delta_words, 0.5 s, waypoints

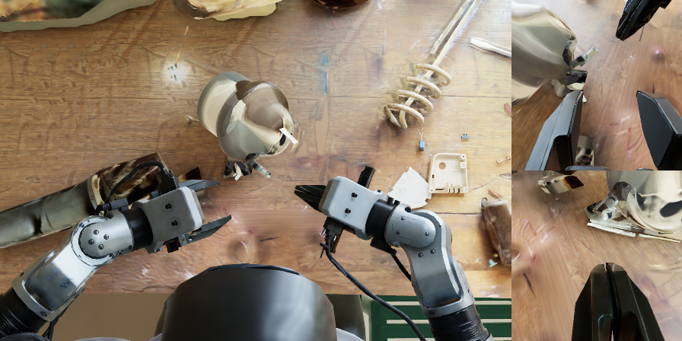R 70 812 57, -81 49 34, 39 1 92, 0. L -43 778 40, 81 52 29, 32 3 -95, 41. Camera 865, 1 99 10, 100 -1 0

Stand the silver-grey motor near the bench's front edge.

R right 28 away 25 tipaway 2 cw 2 tipleft 5 L left 32 up 36 away 65 tipaway 18 cw 1 tipleft 18 open 18
